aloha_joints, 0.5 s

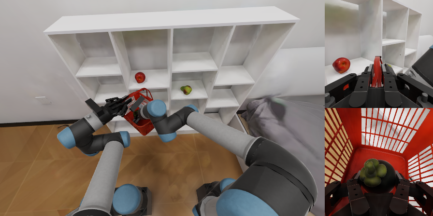R joints -148 -89 114 -154 -83 -21, 415 205 599, 46 44 -78, 79 -60 13, 55. L joints -174 -109 136 -204 -141 3, 376 229 785, 70 -71 -4, -71 -70 0, 15. Camera -63 66 1252, 63 -1 -78, -5 -100 -3
[-3.036, -1.904, 2.378, -3.557, -2.461, 0.049, 0.17, -2.579, -1.549, 1.998, -2.695, -1.447, -0.366, 0.64]

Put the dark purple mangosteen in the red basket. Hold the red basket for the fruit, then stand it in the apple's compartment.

[-3.036, -1.904, 2.379, -3.557, -2.461, 0.049, 0.00, -2.563, -1.443, 1.929, -2.760, -1.451, -0.202, 0.18]
